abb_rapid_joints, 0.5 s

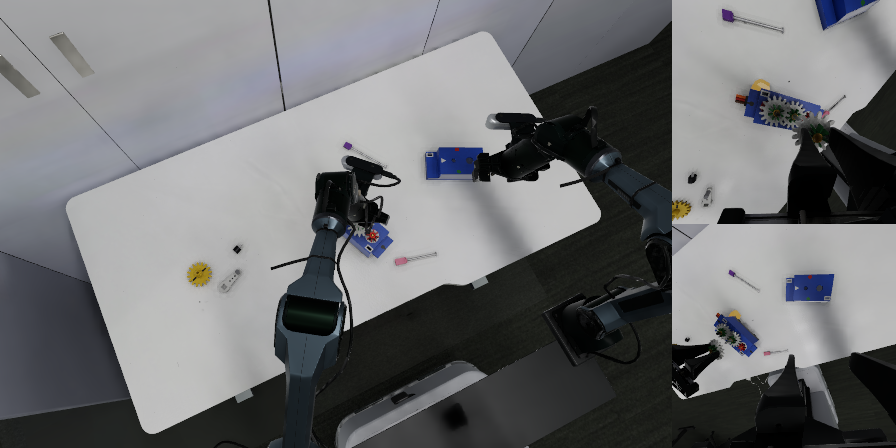R joints 0 93 -60 10 52 16, 322 -273 257, 13 13 -98, -34 -92 -17, 70. L joints -35 136 -108 -14 60 21, 380 -13 161, -6 -26 -96, -74 -64 22, 27. Camera 132 192 1229, 23 -13 -96, -43 -90 2
T_ROB_R: MoveAbsJ [-0.2,92.9,-59.7,9.8,51.9,15.9], vmax, fine, tool0;
T_ROB_R: g_MoveTo 70.2;
T_ROB_L: MoveAbsJ [-34.5,136.4,-108.1,-14.4,60.0,21.3], vmax, fine, tool0;
T_ROB_L: g_MoveTo 27.4;

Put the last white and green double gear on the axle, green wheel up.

T_ROB_R: MoveAbsJ [-5.4,83.6,-51.2,1.4,44.4,4.6], vmax, fine, tool0;
T_ROB_R: g_MoveTo 71.5;
T_ROB_L: MoveAbsJ [-39.2,137.3,-107.2,-2.1,55.5,20.7], vmax, fine, tool0;
T_ROB_L: g_MoveTo 11.9;
